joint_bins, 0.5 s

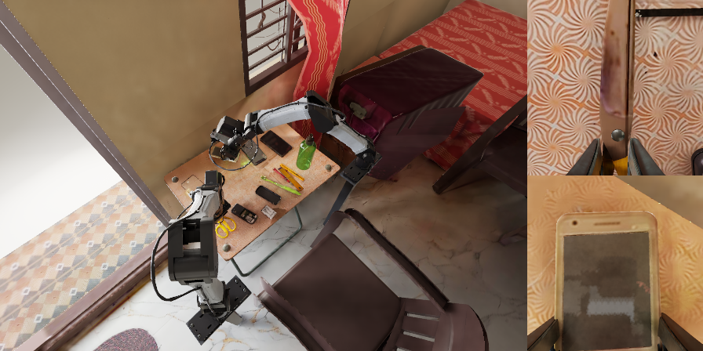R joints 43 141 116 -34 6 12, 447 -2 42, 45 28 -85, 50 -86 -2, 54. L joints -40 97 55 -39 -6 -44, 249 212 34, 18 -2 -98, 7 -100 3, 17. Camera -152 353 946, 38 -37 -85, -70 -71 0

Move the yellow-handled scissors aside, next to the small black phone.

128 128 127 130 128 128 37 128 129 125 133 129 128 0
